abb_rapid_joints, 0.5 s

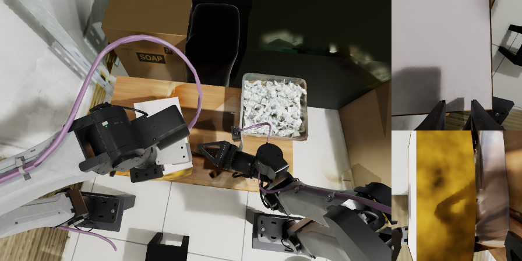R joints 37 95 11 63 -35 71, 204 -36 107, 27 92 -28, 4 -30 -95, 89. L joints -54 87 77 -80 1 17, 147 99 191, -1 -1 -100, -95 -31 2, 22. Camera 102 -14 701, 26 3 -97, 11 -99 0
T_ROB_R: MoveAbsJ [36.9,94.5,11.2,63.1,-35.3,71.2], vmax, fine, tool0;
T_ROB_R: g_MoveTo 89.4;
T_ROB_L: MoveAbsJ [-54.3,86.8,77.1,-80.2,1.1,17.2], vmax, fine, tool0;
T_ROB_L: g_MoveTo 22.0;

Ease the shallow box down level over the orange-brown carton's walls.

T_ROB_R: MoveAbsJ [32.5,74.7,12.9,39.3,-41.0,64.0], vmax, fine, tool0;
T_ROB_R: g_MoveTo 89.6;
T_ROB_L: MoveAbsJ [-54.8,85.0,74.8,-80.3,0.3,14.3], vmax, fine, tool0;
T_ROB_L: g_MoveTo 20.0;
